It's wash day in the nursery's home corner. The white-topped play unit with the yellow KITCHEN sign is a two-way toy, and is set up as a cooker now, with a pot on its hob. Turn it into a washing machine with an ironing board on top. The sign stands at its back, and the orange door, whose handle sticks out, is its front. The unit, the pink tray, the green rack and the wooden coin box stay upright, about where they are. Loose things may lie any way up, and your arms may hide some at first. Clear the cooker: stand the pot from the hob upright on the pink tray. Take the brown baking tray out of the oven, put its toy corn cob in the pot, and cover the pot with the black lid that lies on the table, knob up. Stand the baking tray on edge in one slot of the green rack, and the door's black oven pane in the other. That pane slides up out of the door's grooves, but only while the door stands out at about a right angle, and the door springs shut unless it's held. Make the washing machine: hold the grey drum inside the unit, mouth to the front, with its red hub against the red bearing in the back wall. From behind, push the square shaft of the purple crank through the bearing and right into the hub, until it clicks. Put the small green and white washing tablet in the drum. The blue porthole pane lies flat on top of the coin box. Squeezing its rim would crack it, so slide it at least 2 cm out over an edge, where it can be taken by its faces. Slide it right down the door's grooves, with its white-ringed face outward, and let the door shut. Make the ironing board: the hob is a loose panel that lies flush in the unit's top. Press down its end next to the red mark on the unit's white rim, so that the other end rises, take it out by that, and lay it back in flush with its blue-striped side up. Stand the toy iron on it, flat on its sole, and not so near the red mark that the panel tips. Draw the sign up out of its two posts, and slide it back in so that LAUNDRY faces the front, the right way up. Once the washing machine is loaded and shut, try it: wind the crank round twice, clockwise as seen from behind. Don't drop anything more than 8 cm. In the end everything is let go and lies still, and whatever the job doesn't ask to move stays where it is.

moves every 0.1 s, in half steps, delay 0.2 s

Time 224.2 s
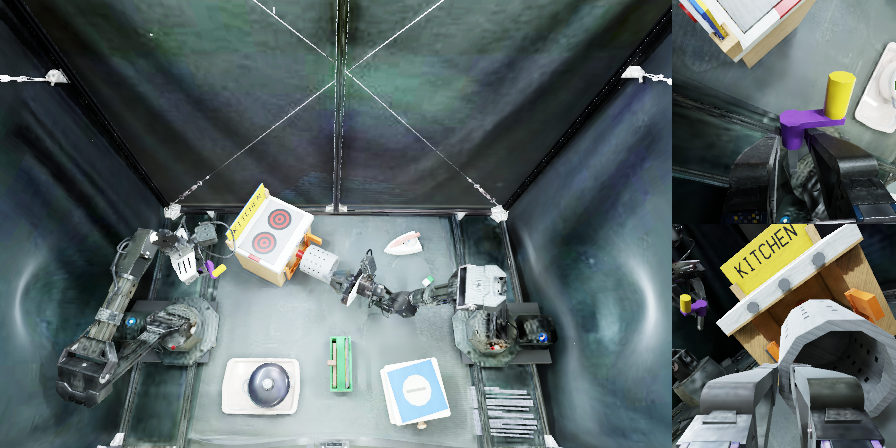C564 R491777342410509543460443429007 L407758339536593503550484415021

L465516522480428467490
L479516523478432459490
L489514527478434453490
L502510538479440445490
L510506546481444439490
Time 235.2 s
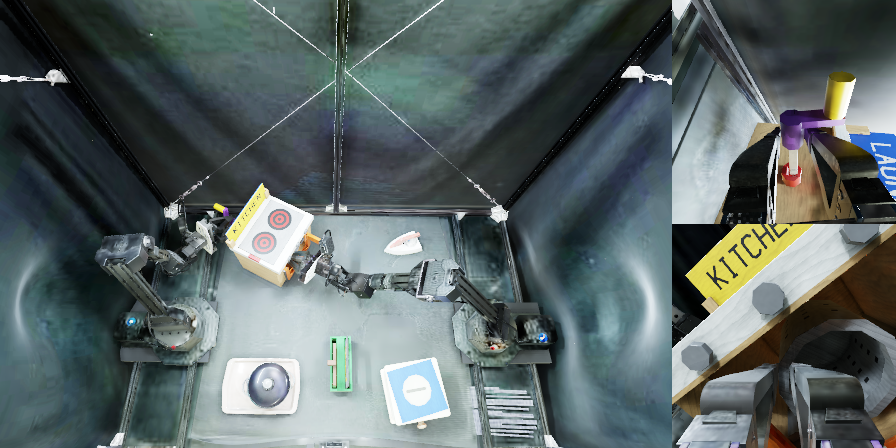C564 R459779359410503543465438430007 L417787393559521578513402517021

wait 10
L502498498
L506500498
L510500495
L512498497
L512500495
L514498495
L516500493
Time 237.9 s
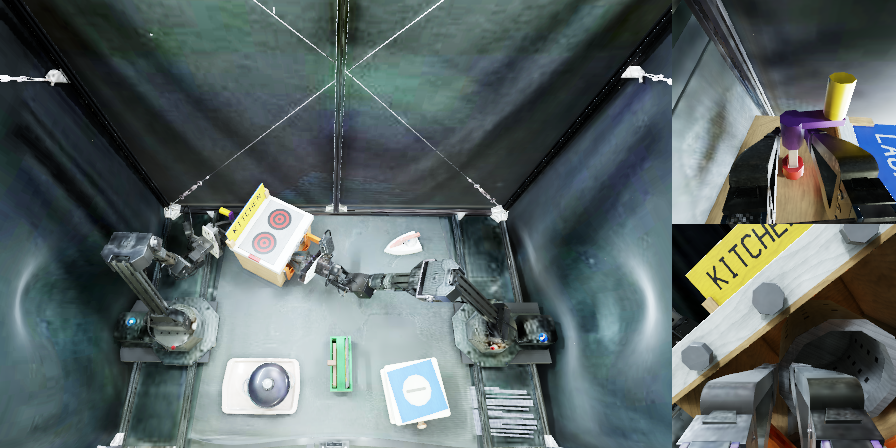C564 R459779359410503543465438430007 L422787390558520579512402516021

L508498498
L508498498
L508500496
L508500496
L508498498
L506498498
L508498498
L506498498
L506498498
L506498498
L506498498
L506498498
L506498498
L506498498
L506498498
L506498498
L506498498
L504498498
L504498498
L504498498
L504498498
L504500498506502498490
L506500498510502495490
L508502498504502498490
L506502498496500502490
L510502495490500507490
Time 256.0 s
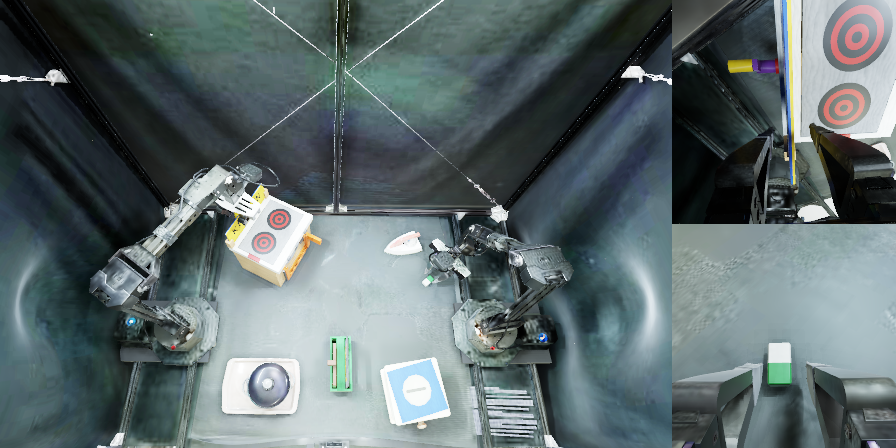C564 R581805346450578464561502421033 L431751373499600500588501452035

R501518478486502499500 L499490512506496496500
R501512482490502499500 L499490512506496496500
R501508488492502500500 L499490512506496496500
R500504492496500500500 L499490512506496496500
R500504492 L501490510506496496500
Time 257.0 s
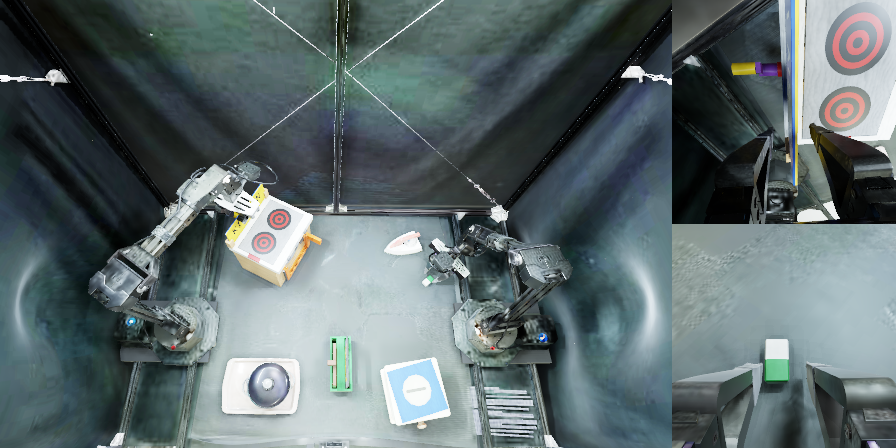C564 R581805347450579464562504421033 L431750374500600502589501454035

R499510486490502499500 L500494504
R499512486490502499500 L502496504
R499510488490502501500 L502494502
R499510488490502501500 L502496504
R499510488490502499500 L502496502
R499512486490502499500 L502496504
R501512486490502499500 L502496502
R499512486490504501500 L502496504
R499512486490504501500 L502496504
R499512486490504499500 L502496502
R501512484490502499500
R501512486490502499500 L502496504
R501512484490502499500 L502496504
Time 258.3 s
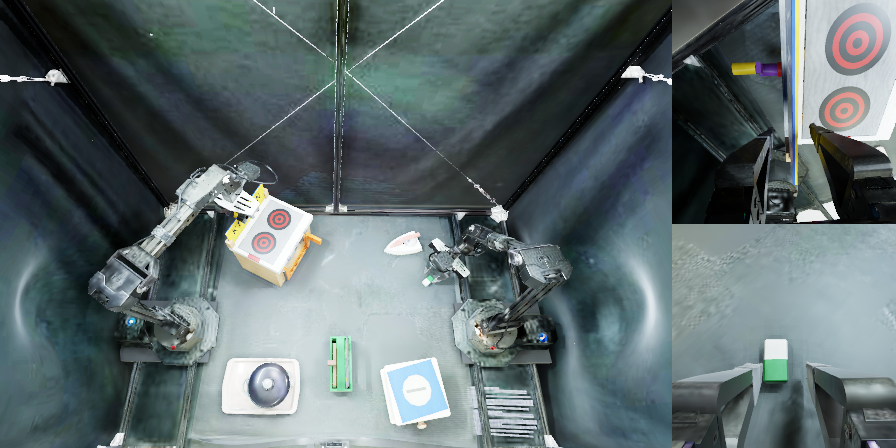C564 R581805347450579464562504421033 L431750374500600502589501454035

R501512486490502499500 L502496504
R501512486490502499500 L502496502
R501512486490502499500 L502496504
R501512486490502499500 L502496502
R499512488490502501500 L502496502
R499512486490504501500
R499516482488504499500
R499520478486504499500 L502496502
R499522474484506499500
R501520474484506499500
R501518476486504499500
R501516476486502499500
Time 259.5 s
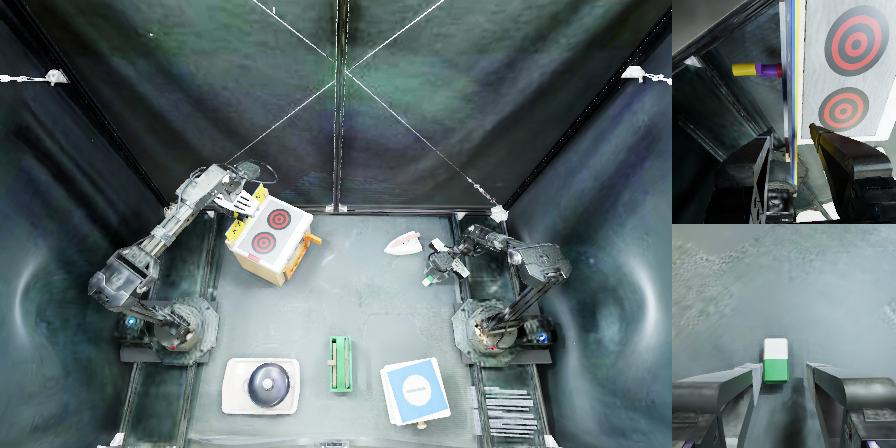C564 R580806347450579464561503421033 L431749374501600503589501454035

R501516476486504499500
R501512480488502499500
R501508486492500498500
R501504490494500498500
R501506488494500500500
R501508488492502500500
R499508486490502501500
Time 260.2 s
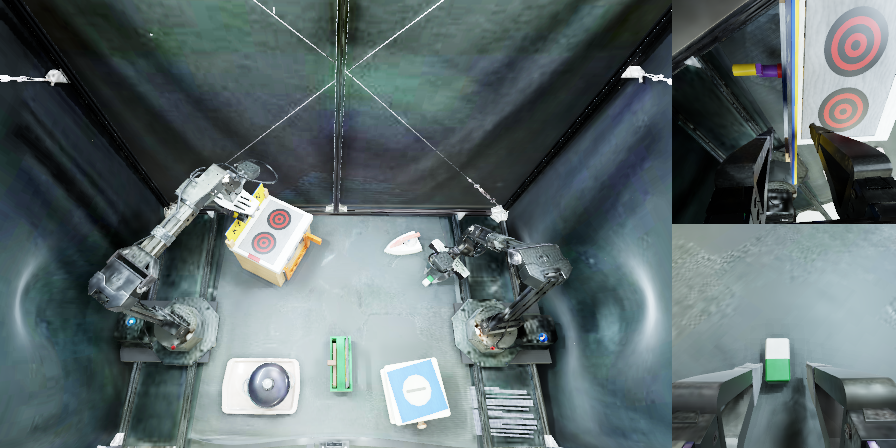C564 R581806347450579465561503421033 L431749374501600503589501454035

R499508486490502499500
R499510486490502499500
R499510488492502500500
R499510488492504498500
R499510488490502499500
R499510488492502498500
R499510488490502501500
R499510486490504501500
R499510486490504499500
R499512486490502499500
R499512488490502499500
R501510488490504499500
R501510488490504499500
R499510486490502499500
R499510486490502499500
R499512486490504501500
R499510488490504501500
R499510486490504499500
R499512486490502499500
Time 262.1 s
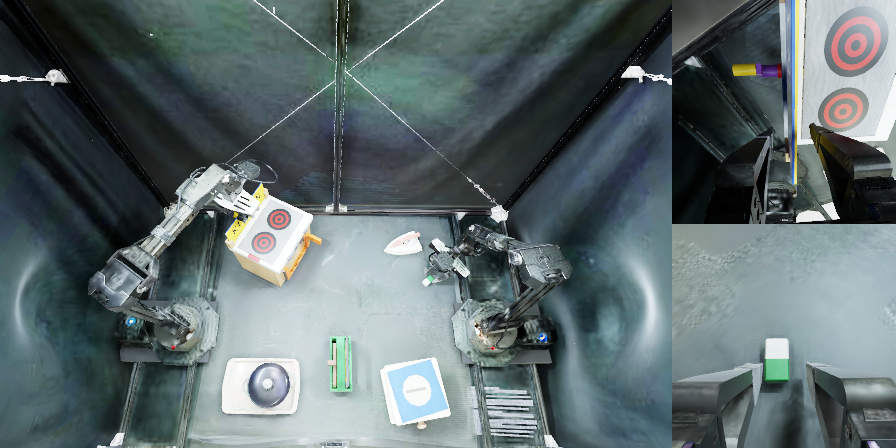C564 R581805347450579465562504421033 L431749374501600503589501454035

R501512486490502499500
R501512486490502499500
R499510486490504499500
R501514482488504499500
R501520478486506499500
R501520476484506499500
R501520474484504499500
R501518476486504499500
R501516476486504499500
R501516476486504499500
R501512480488502499500
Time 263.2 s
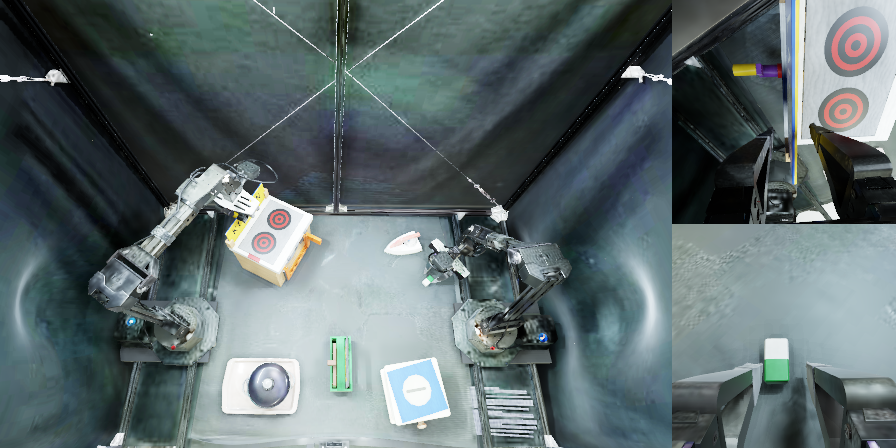C564 R580806347450579464561503421033 L431749374501600503589501454035

R501508484492500498500
R501506488492500498500
R499506488492502500500
R501508488492502500500
R499508488492502500500
R499508486492502500500
R499510486490502499500
R499510486490502499500
R499510486490502501500
R499510486490502501500
R499510488490504499500
R499510486490504499500
R499510486490502499500
R499510488490504499500
R499510488490504499500
R499510488492504500500
R499510488492504500500
R501510486492502498500
R501510484490502499500
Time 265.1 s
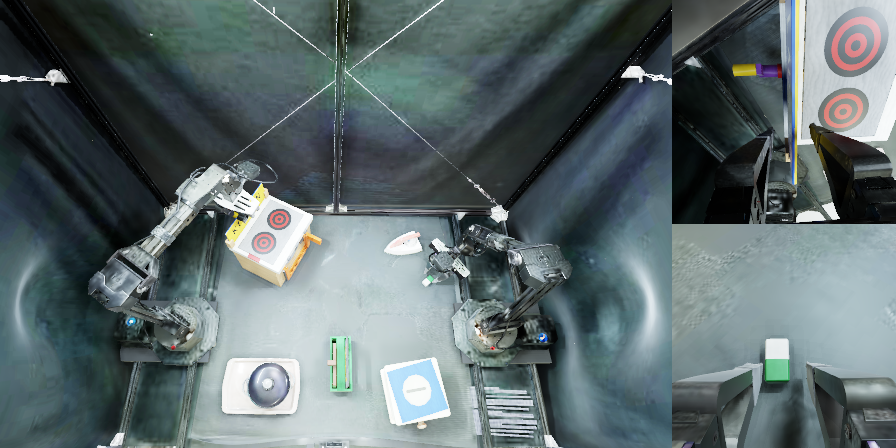C564 R581806347450579465561504421033 L431749374501600503589501454035

R499510484490502499500
R501512486490502499500
R501512486490502499500
R499510486490502501500
R499510486490502501500
R499510486490504499500
R499512486490502499500
R499512486490502499500
R499516482488504499500 L498504496498502502500
R501520478486506499500 L498506494496504502500
R501522476484506499500 L498508492496504502500
R501520474484504499500 L498508492
R501518474484504499500 L498510494
R501516476486504499500 L498508494
R501514476486504499500 L498508496
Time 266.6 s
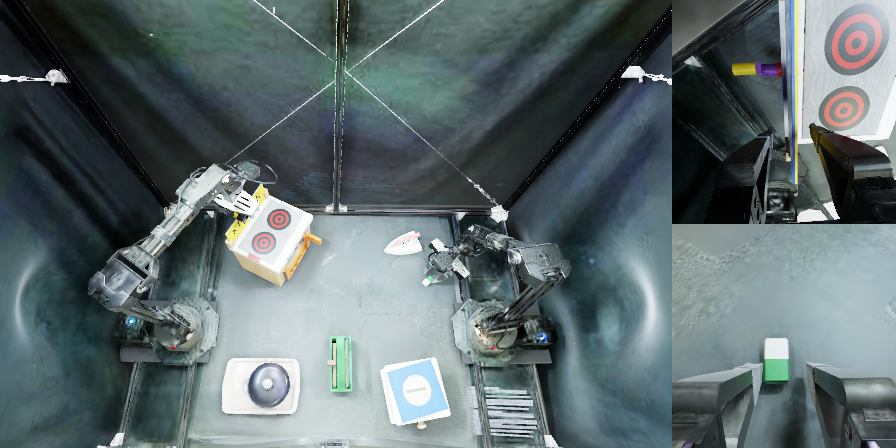C564 R580806347450579464561503421033 L431750374500600502589501454035

R501514476486504499467 L500506496496502502466
R501514476486502499467 L500506496498500502466
R501514476486504499480 L500506496498500502479
R501514478486504499482 L500506496
R501514476486504499482 L498506498
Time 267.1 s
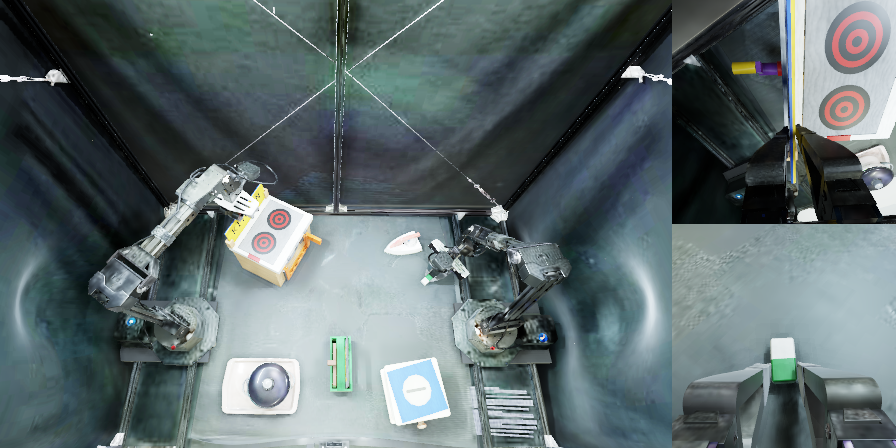C564 R580806347450579464561503421020 L431750374500600502589501453005

R501514476486504499482 L498506496
R501514476486504499490 L498506498
R501514476486504499490 L498506498
R501514476486504499490 L498506498
R503514482490502499490 L500506496
R503514482490502499490 L500506496
R503514482490502499490 L498506498
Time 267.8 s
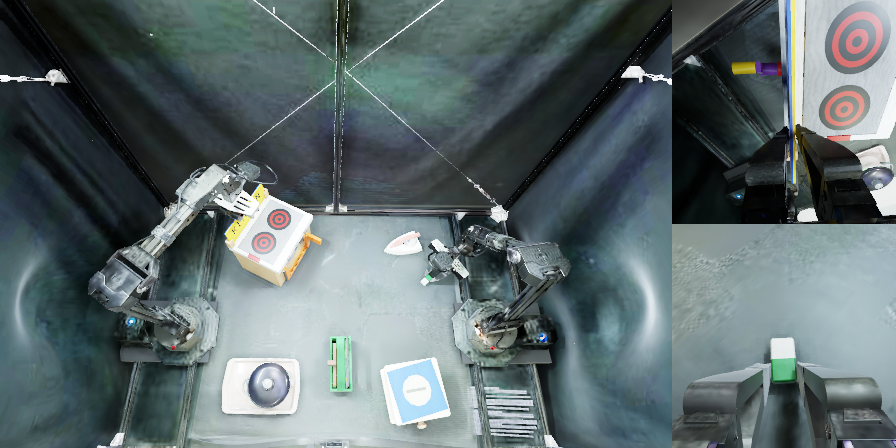C564 R580806346449578463560502420019 L431750374500600502589501453005

R503514482490502499490 L498506498
R503514482492500498490 L498506498
R503514482492500498490 L498506498
R503514482492500496490 L498506498
R503514482490500497490 L498506498
R505514482492500498490 L498506498
R503486482492500498490 L500490496
R503460482492500498490 L500474498
R503436484492500498490 L500460500
R501428490494502498490 L500452502
R470446500512498493490 L502446502
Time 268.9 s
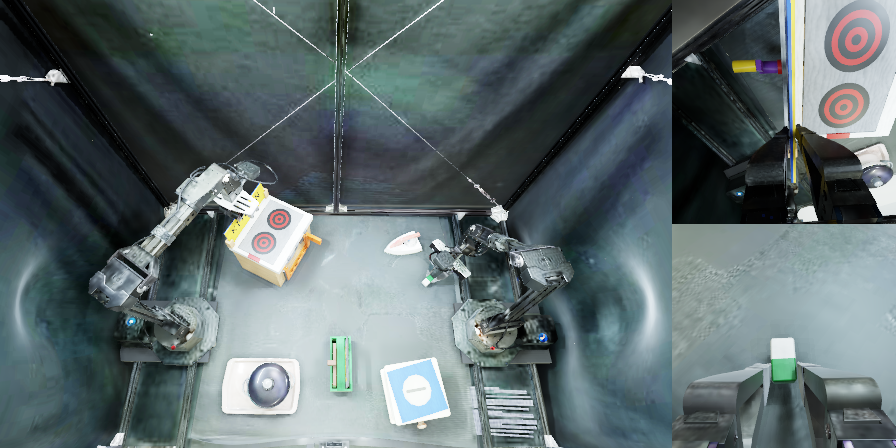C564 R581800344449577461560500420019 L430747373499600501588501453005

R438466505527494489490 L502444502
R396486507540492490490 L504444506500514498497
R374496513546496494490 L504448508500528498497
R361498517544506502490 L509462514500560498497
R357496520540514508490 L511474515500588498497
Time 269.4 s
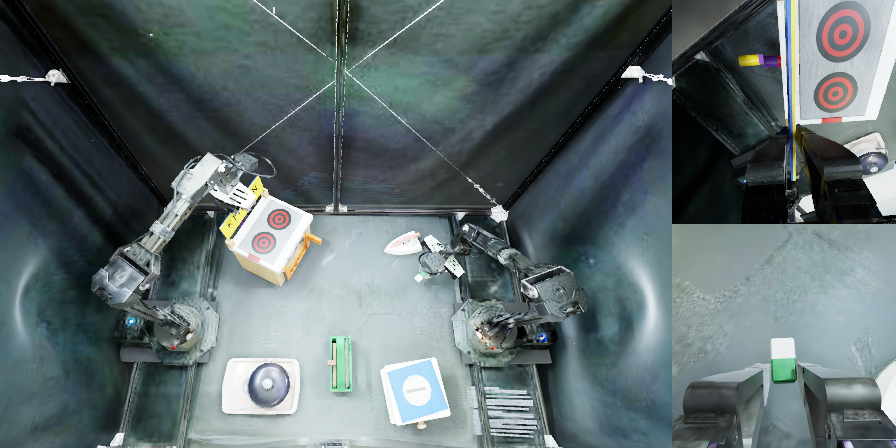C564 R567792346455587478562513423019 L430736373499600500584501446005

R355496520535522514490 L513482517500602498497
R353496520531526518490 L513484517500602498497
R353500518523530525490 L515484517500602498497
R353498520522532529490 L517486517500604498497
R358510503509532528490 L515488517500604498497
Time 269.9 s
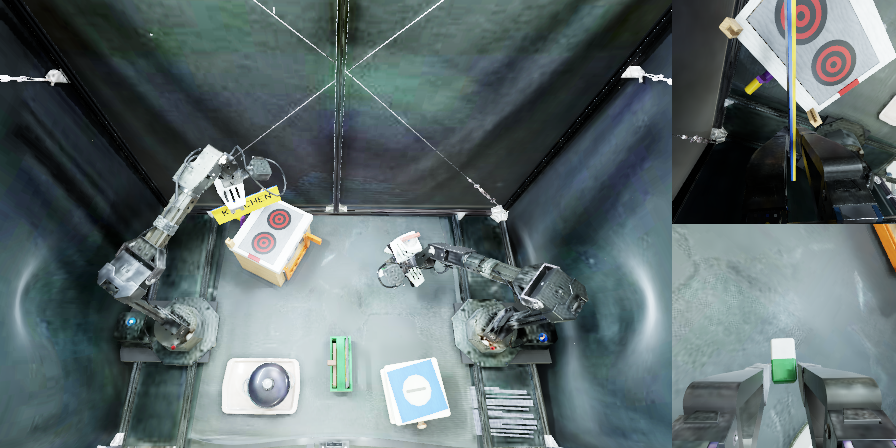C564 R535791349445583509548540422019 L431733378499600501524501403005

R361520485499528526490 L515492517498604498497
R354504508506538530490 L517494517498604498497
R403498517505530522490 L513494511500564496497
R453496516505518512490 L508494504500526496497
R487504511498508502490 L506494502500506496497
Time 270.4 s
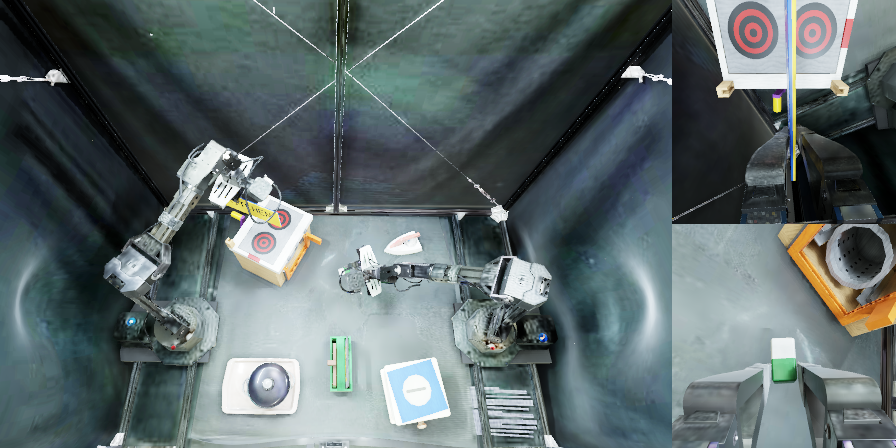C564 R506790349433569528520553418019 L433733381499600501450500413005

R494506508498506502490 L506494502
R494506506 L504492502
R496506504 L504494502
R496508506 L504494500
R496508506 L504494500
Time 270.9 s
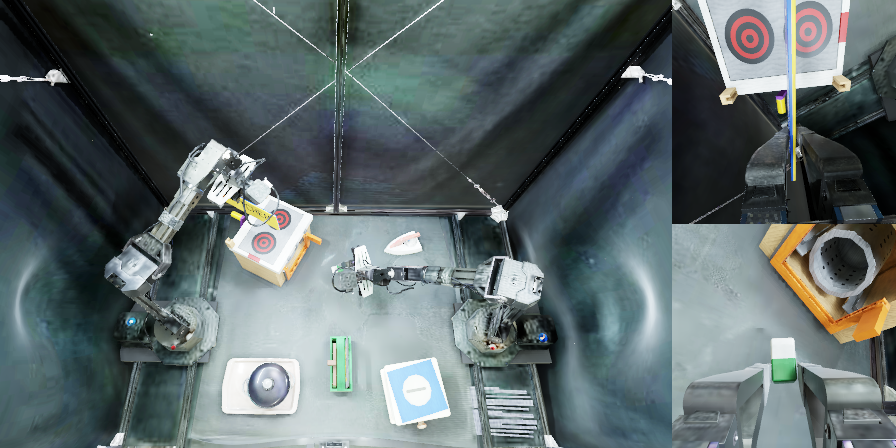C564 R505790350433568530517553417019 L433732382499600501448500415005

R496506506 L504494502
R496506504 L504494500
R496506504 L504494500
R496508506 L504494502
R496506506 L504494502
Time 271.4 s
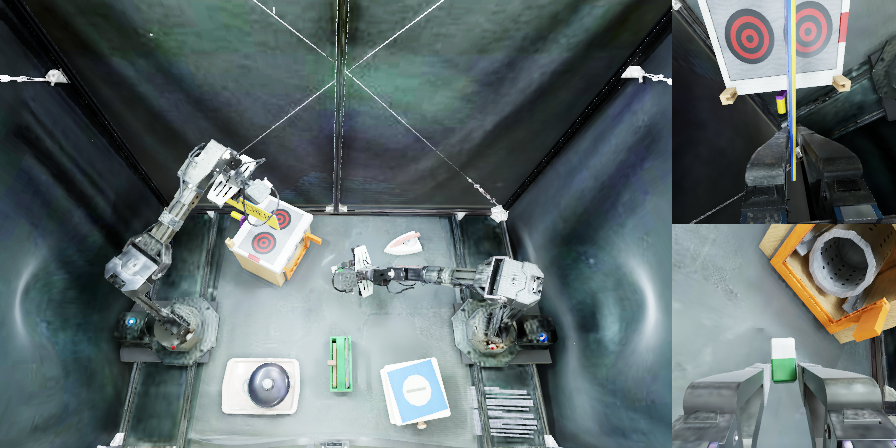C564 R505790350433568530517553417019 L433732382499600501448500415005

R496506504 L504494502
R496506504 L504494502
R496506504 L504494502
R496506506 L502496500
R496508506
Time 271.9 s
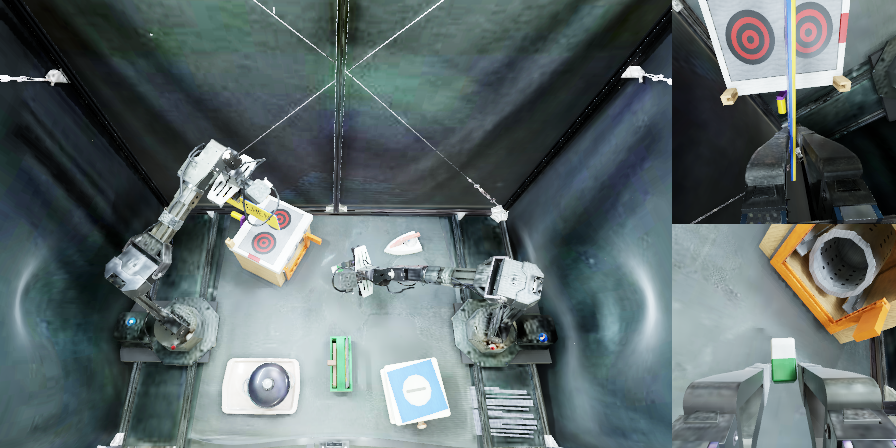C564 R505790350433568530517553417019 L434732382500600501448501415005

R494504504
R496504504
R496502504
R496502504
R496502502
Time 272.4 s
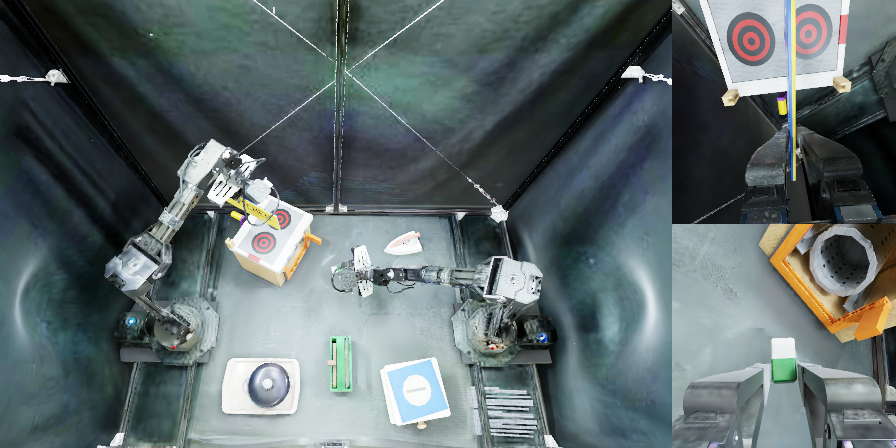C564 R505791350433568530517553417019 L434732381500600501447501415005

R496502504
R496502504
R496502504
R496502504
R481500515504508506490 L502498504502518500497
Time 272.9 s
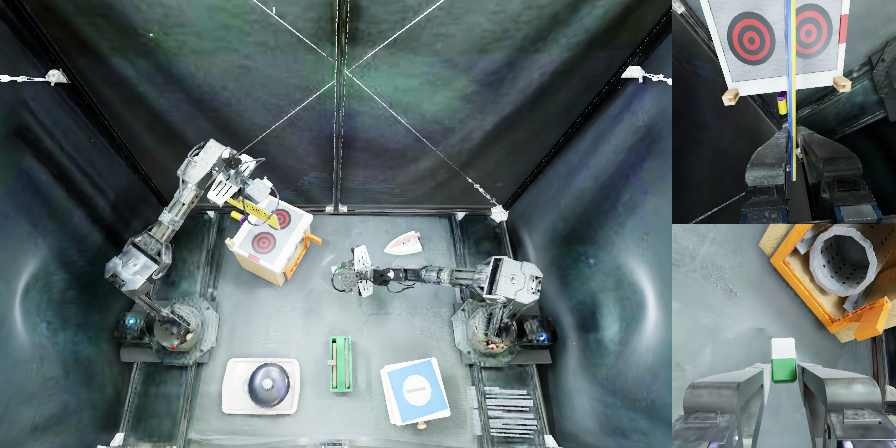C564 R505791350433568530517553417019 L434732382501600501448501415005

R463496526507514512490 L504498506500538500497
R438494535511522521490 L507498510500566500497
R416494532514526529490 L507500514500586500497
R399490521516522539490 L507500516498594502497
R392482512514520545490 L509502516498596502497
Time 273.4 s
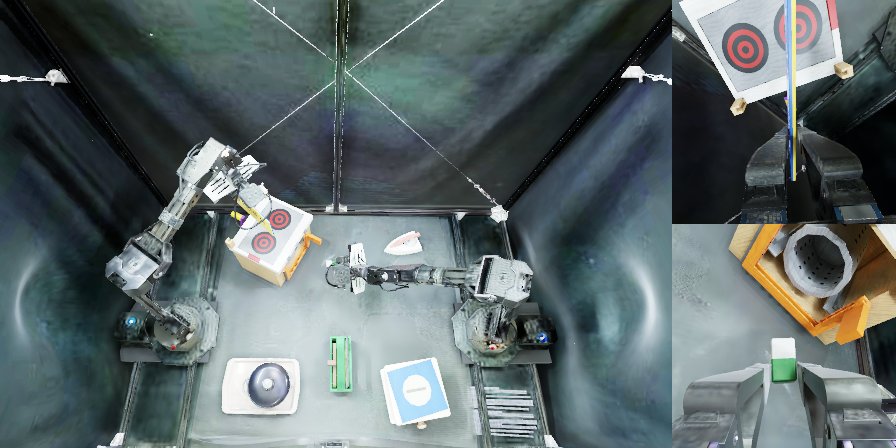C564 R496790356431559542500558418019 L435731383501600501419502441005

R404486509512510539490 L509502516498596502497
R416490508510504530490 L507502516498596502497
R433496516505498518490 L507500516500592500497
R443500519503494510490 L505502516500588500497
R465500514502494504490 L505508512506564500497
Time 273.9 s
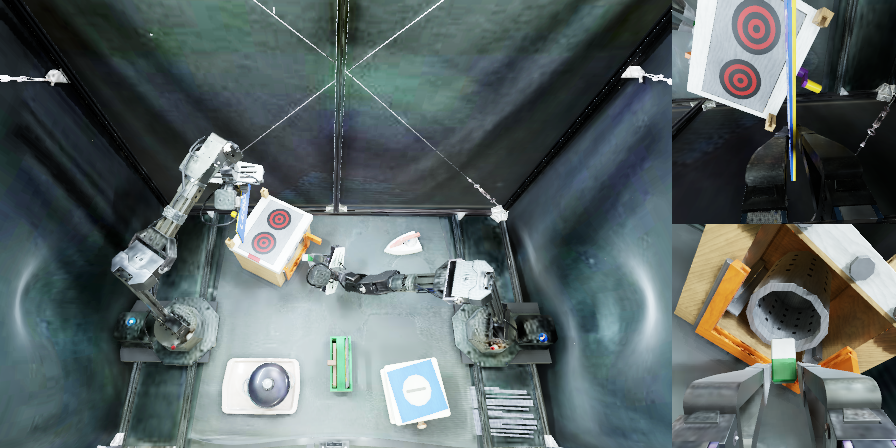C564 R477789359423538551479560423019 L438730387502600501401501516005

R483496513 L504512508510540497497
R495494512 L500522502508518498497
R497492510 L496530496504508500497
R496494508 L496522494
R496494508 L496512494
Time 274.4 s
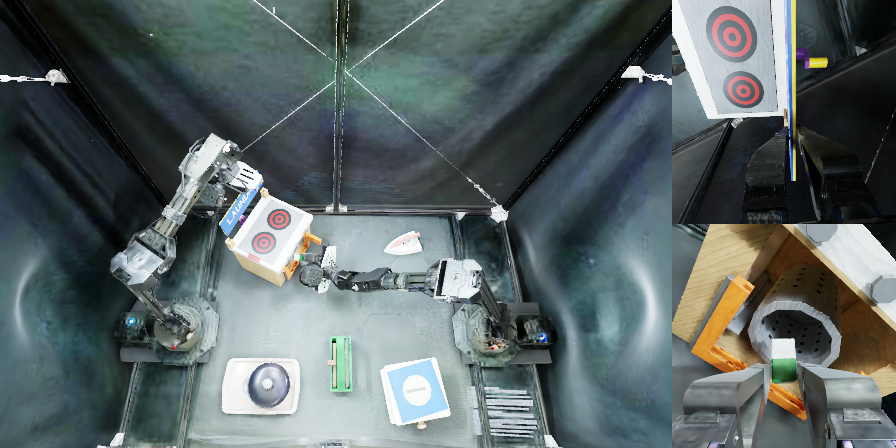C564 R473790360421538549481560423019 L439733389504600505412501547005

R498494508 L496504494
R499494510 L494502494
R499492510 L496502494
R499494510 L496502494
R499494510 L496502494
R499494510 L496502494
R498494508 L496502494
R499492510 L496502494
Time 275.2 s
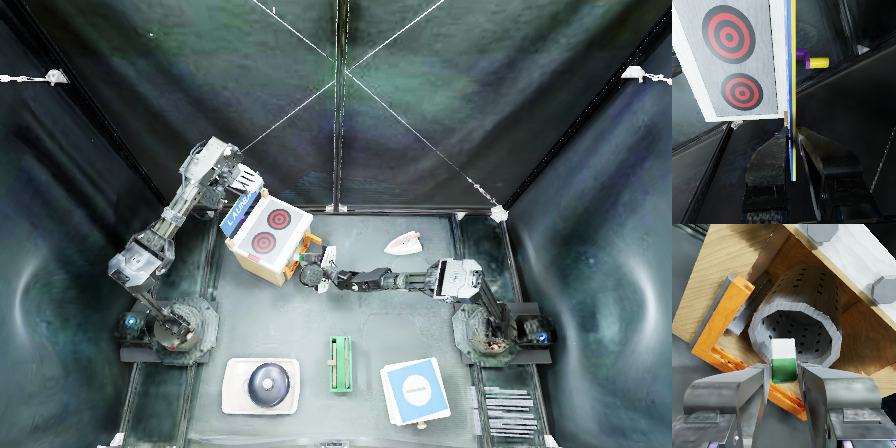C564 R473790360421538549481560423019 L439735389504600506412501547005

R498494508 L498500496
R498496508
R498494506
R500496504
R500496502
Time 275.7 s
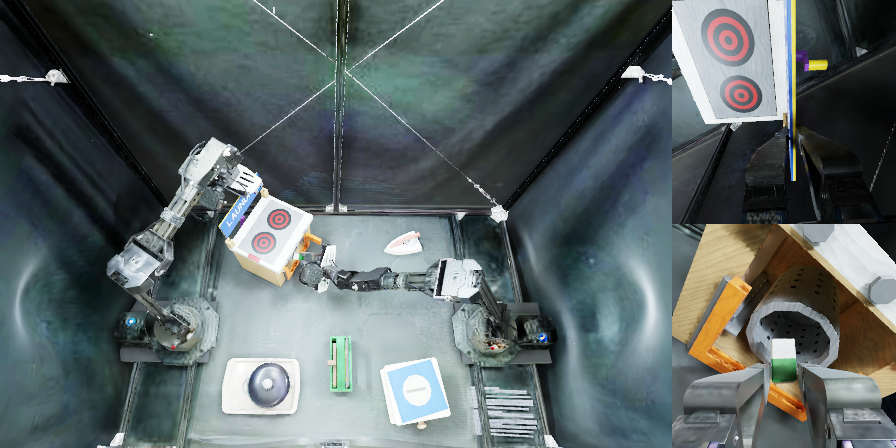C564 R473790360421537549480560423019 L438735389504600506412501547005

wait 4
R488502507 L502506502502500498497
R477506513500496500490 L502512502504500496497
R469510516 L502512502504500496497
R469512520500494500490 L502514502504500494497
R478506509 L502510502
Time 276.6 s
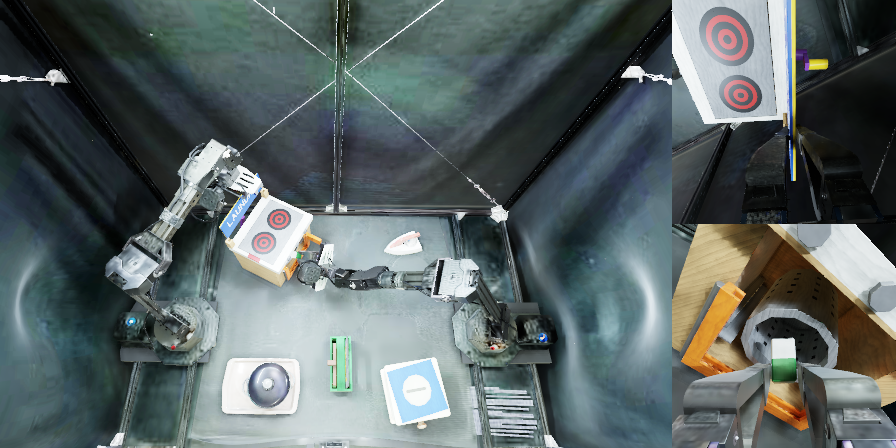C564 R469790362420536548481560423019 L438736389505600507412501547005

R480506507 L498504502
R480506507500496500490 L496500504
R480506507 L496502504
R486504505
R488502507500498500490 L496502502
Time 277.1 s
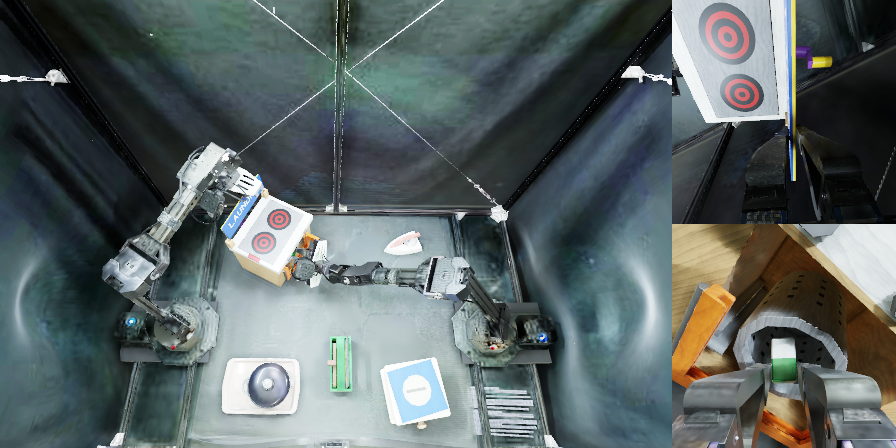C564 R465791364419536546483560422019 L439737389507599508412502547005

R486502505 L496502502
R484504507500496500490 L498500504
R484502507
R488500507
R494500504 L498502504
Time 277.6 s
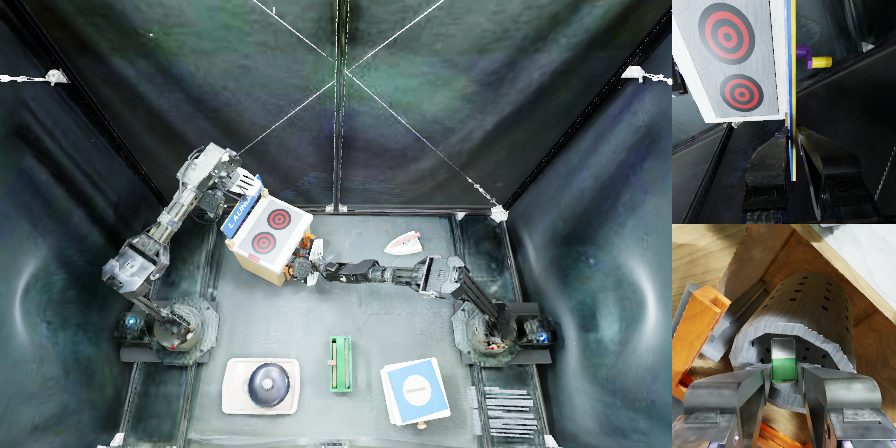C564 R462792366418536545484561422019 L439737389507599508412502547005

L498500504
L498500504
L498500504
hold
hold
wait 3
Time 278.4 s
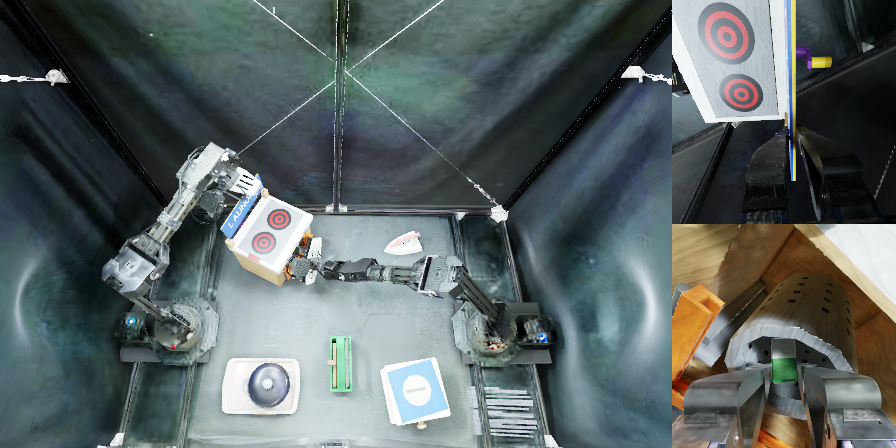C564 R461792366418536544484561422019 L439737389507599508412502547005

hold
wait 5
R500498498500498500514 L500506500
R502498498500498500508 L500512500502500502497
R502498500500500500506 L498518500
L498520496
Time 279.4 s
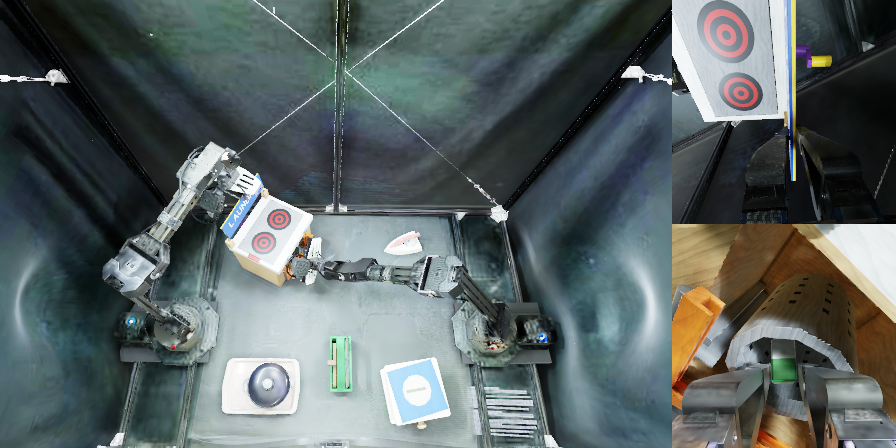C564 R461792366418536544485560422028 L439737390507599509412502547005

R508498498 L497512490
R512498495 L495510484
R514496493 L495506482
R516492491 L497506486498500502497
R515484489 L497508488
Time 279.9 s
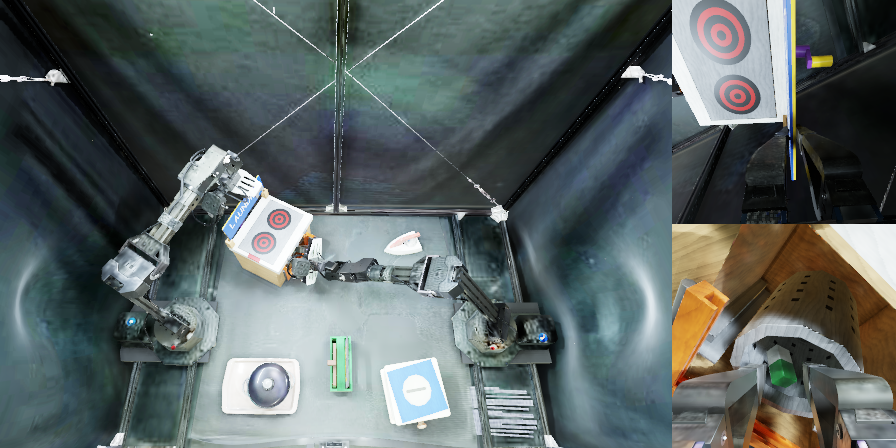C564 R462794366418537544485560421027 L438740389507599509412502547005

R516486491 L499508490496500502497
R515484489 L500512492496500504497
R515486487 L502514494494500504497
R513486489 L502516494494500504497
R513484487 L504518496494502504497
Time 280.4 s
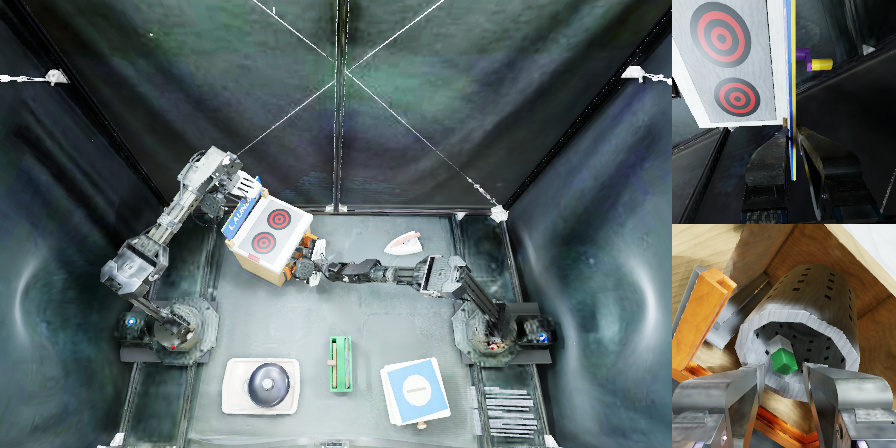C564 R465794365418537544485560422027 L438741389506600508411502546005

R515484485 L504520498492502504497
R515486485 L504520500492502504497
R513486487 L504522502494500504497
R515486485 L504524504
R500500500 L500500500500500500496
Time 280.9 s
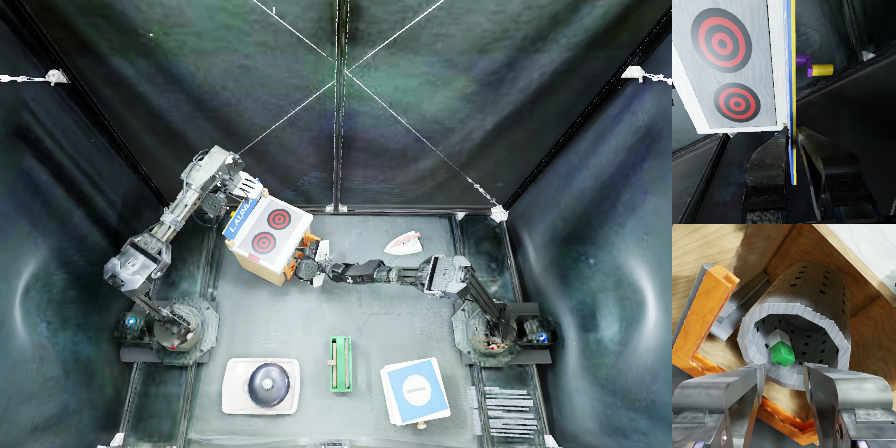C564 R468793364418537545484560422027 L438742388504600505411502546005

R500500500 L500500500
hold
R502504498
R504506500
R502502500 L502500500498500502497
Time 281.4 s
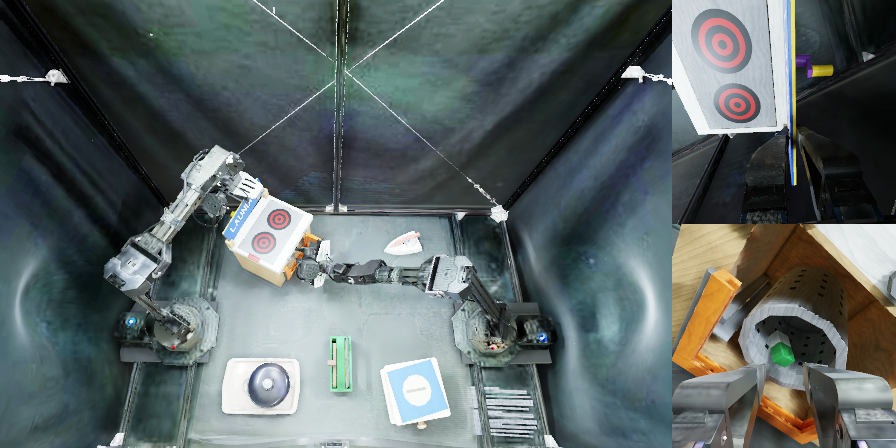C564 R468792364418536544485560422027 L438743388504600504411502546005

R502504500 L502498498496500504496
R504506500 L502496498494500506496
R504504500 L502494496494500506496
R502504500 L502496498496500506496
L502498496
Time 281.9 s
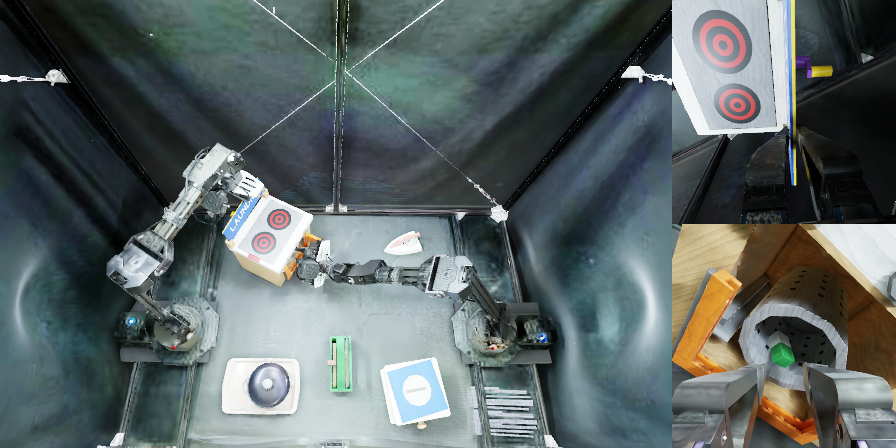C564 R468792364418536544485560422027 L438742389502600502411501546005

L502500496
R502504500
R504506500 L500498496
R502504500 L502498496
L502498496
L502498496
L502500496
L502498496
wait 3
R502504500
hold
R502506498
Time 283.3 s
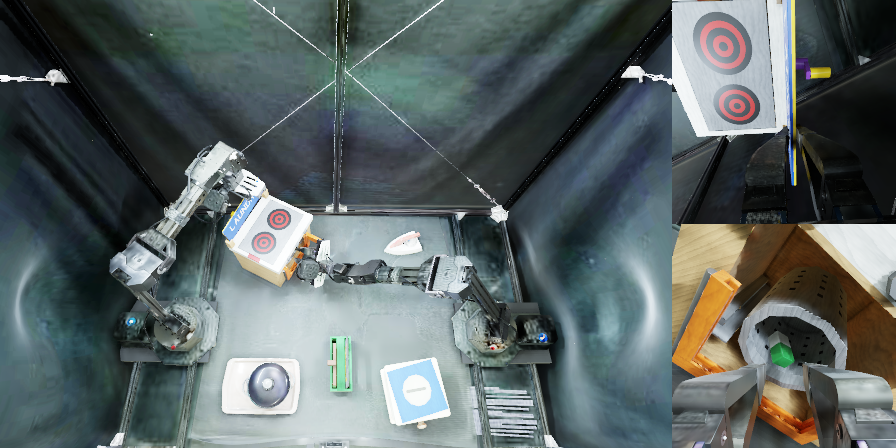C564 R468792364418536544484560422027 L438742388500600501411500546005

R502506498
R502502500
L502500498498502498496
hold
L502504500494502500496
L506508502492502502496
L504510504490502505496
L502510504490502505496
L502506502492502502496
hold
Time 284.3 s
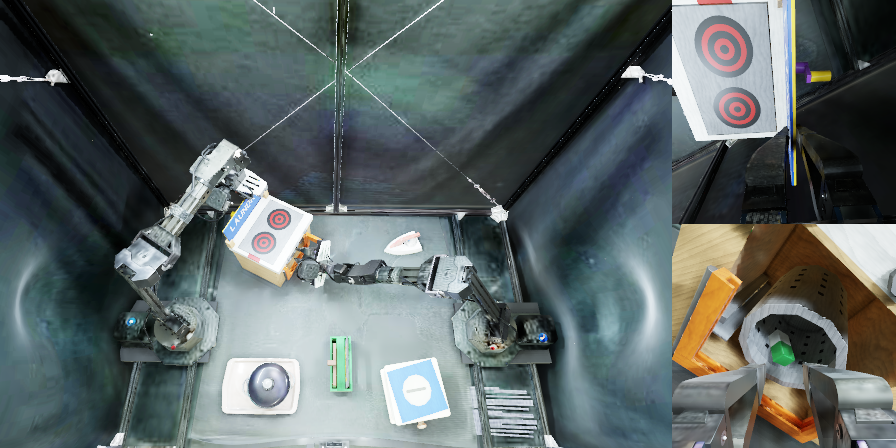C564 R468792364418536544484560422027 L439743389497600496411500546005

hold
hold
hold
hold
hold
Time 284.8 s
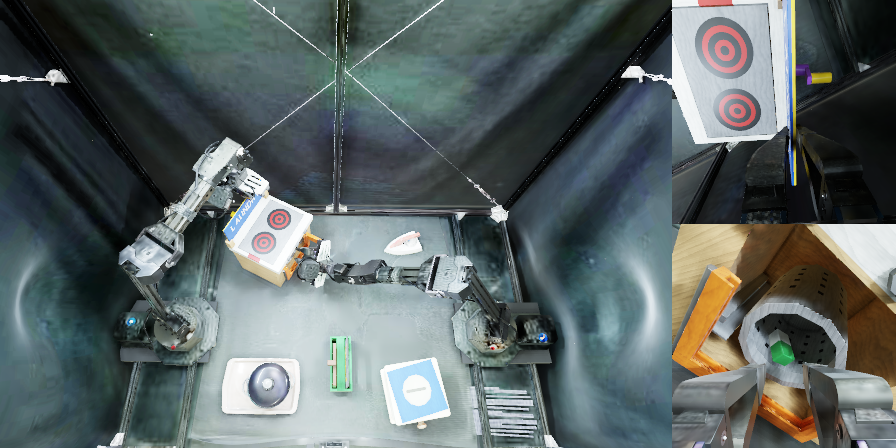C564 R468792364418536544485560422027 L439744389497600494411500546005

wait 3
L500506500
L500512502
L500518502
L498522502
L498520498
L498518498
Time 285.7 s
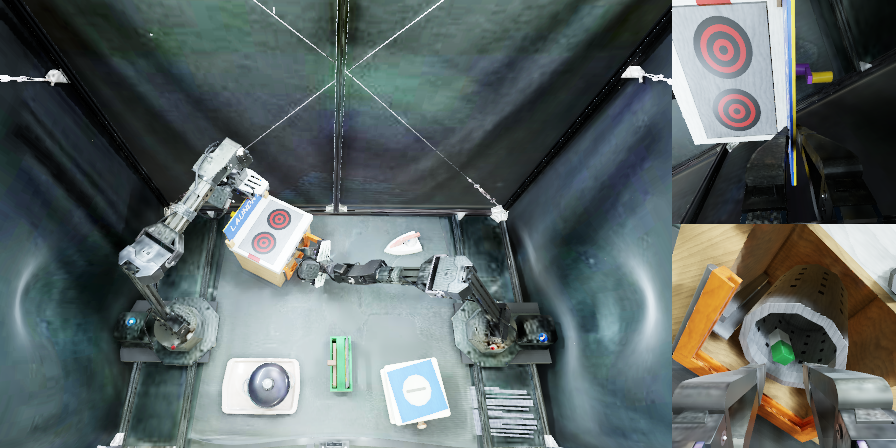C564 R468792364418536544485560422027 L439745389497600494412500547005

L498520498
L498518498
L498516498
L498516498
L498514498
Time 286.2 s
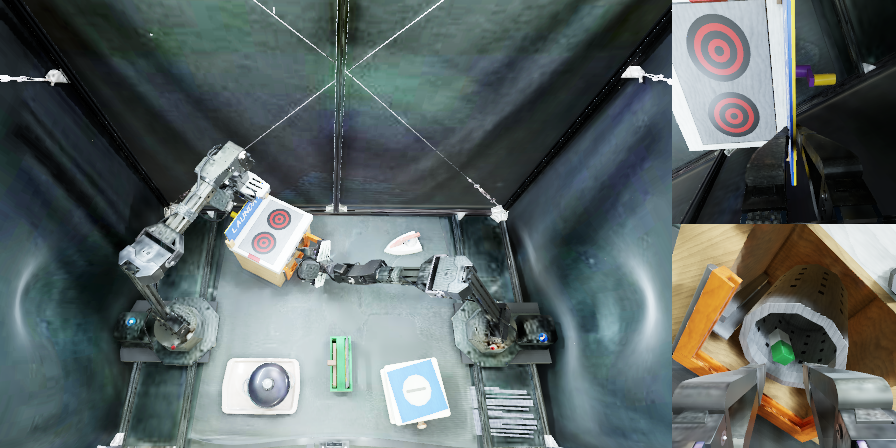C564 R468792364418536544485560422027 L439749389497600493412500547005

L498512498
L498510498
L498510500
L500500500
hold
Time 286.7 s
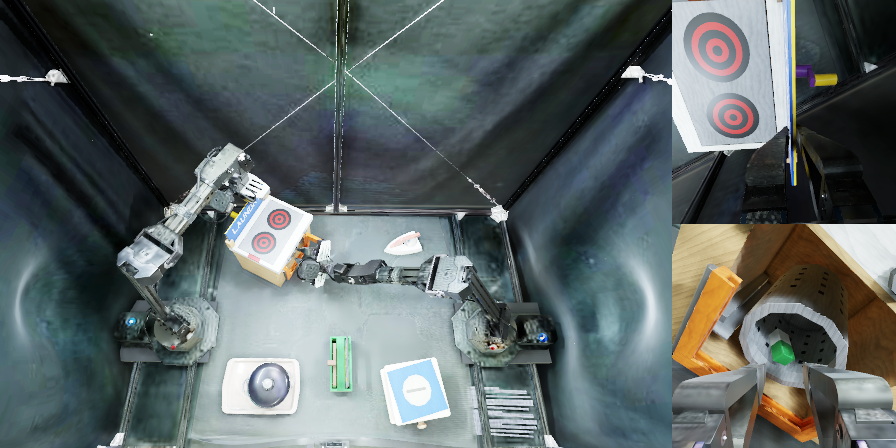C564 R468792364418536544485560422027 L439750389497600494412500547005

hold
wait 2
R525494485 L502502502502500500514
R551490473 L500500502502500500512
R571470448494500502500 L500500502502500498524
R582456426490498505500 L498500500500500500516
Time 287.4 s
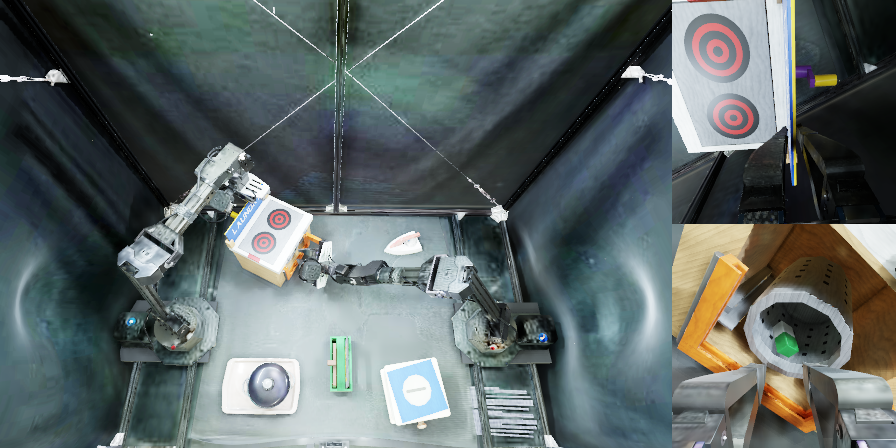C564 R473795363419538544485560421027 L439750389497600494412500547015

R589458401486494505500 L500480498500500500509
R596462391484492505500 L500460498
R600468389482490505493 L511432481509500489500
R600470391482490505493 L524414461517502477500
R603474392482490503492 L548410425530502456500
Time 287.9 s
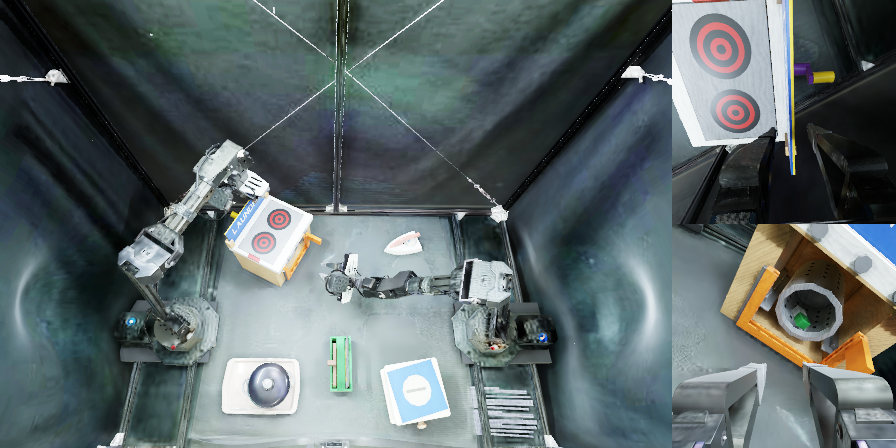C564 R494787345417540539485550415025 L439744389499600495412501547031

R603476392482492503495 L569418394537504442500
R605478392480492501493 L580438376536504432500
R604482390480492501495 L583454369530504426500
R607486392480492501494 L583466369518504425500
R607488394480492499500 L585476369510504425500
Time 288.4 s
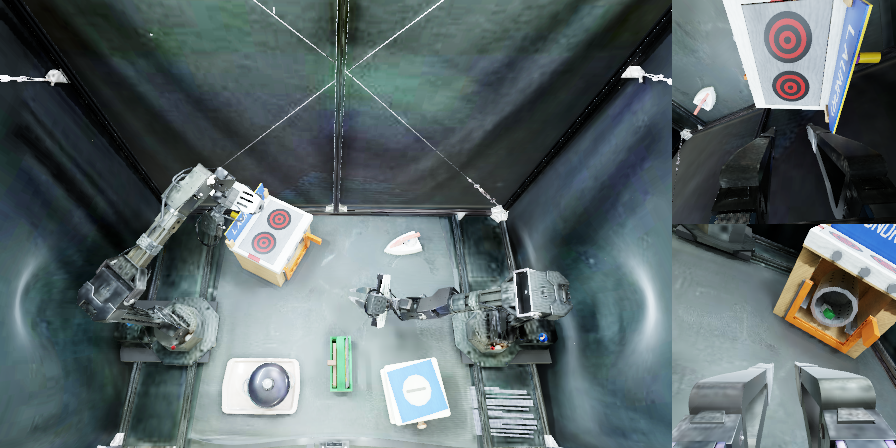C564 R516779322414542528487536408013 L452726368540590519419525552031

R603490398480492497500 L587486365498506428500
R601494403480494497500 L587494363490510430500
R591500411482494497500 L585504363481510435500
R584502419484494497500 L583512365473510439500
R575504432486496495500 L583522365463510450500
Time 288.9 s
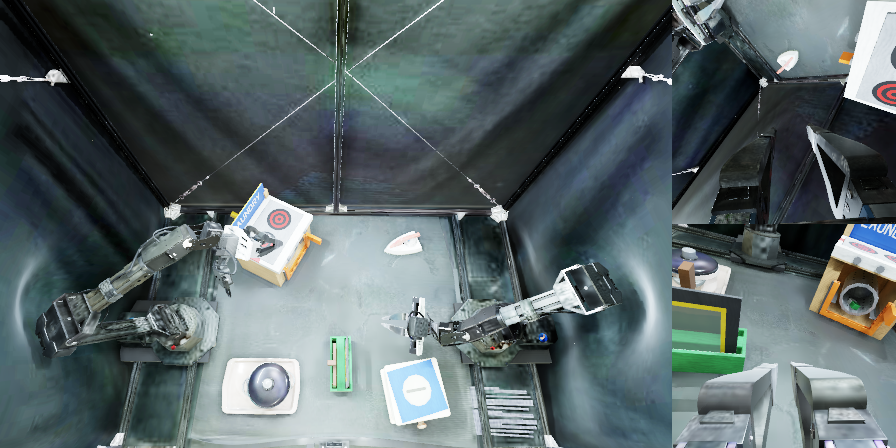C564 R538773300411542518491522403009 L470720339582554517447563557031

R569502436490496495500 L581530368460510458500
R563502441492496494491 L575552362456510472500
R561502443496494494491 L571572358455512484500
R559500445496494496500 L573568368459504486500
R559496441496494498500 L576556384463494482500
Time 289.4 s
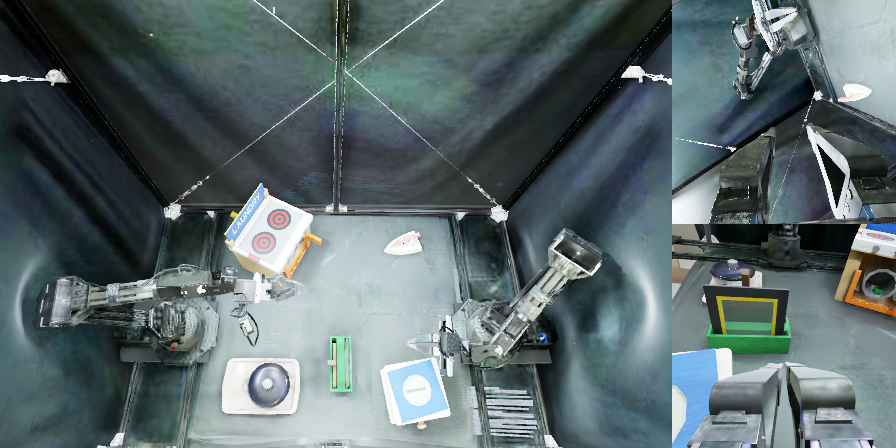C564 R553771287411544511493510401000 L487726309596529497475589539031

R560488431494494500500 L574562390467488486500
R564484425494494500500 L568576388472486491500
R572484420494492502500 L566580388476484491500
R576486416492492502500 L566576388479482489500
R549510441498492504500 L564578390483478487500
